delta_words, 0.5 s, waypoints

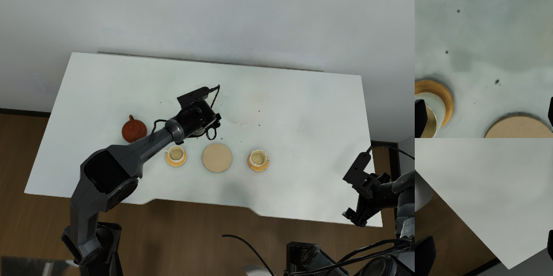R 436 745 87, 1 100 2, 65 -2 76, 99. L -38 780 318, -13 97 19, 89 3 45, 99. Camera 872, 1 94 35, 100 -1 0

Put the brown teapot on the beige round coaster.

R right 0 tipaway 0 open 1 L left 195 up 22 away 22 tipnear 11 cw 1 tipright 6 open 1
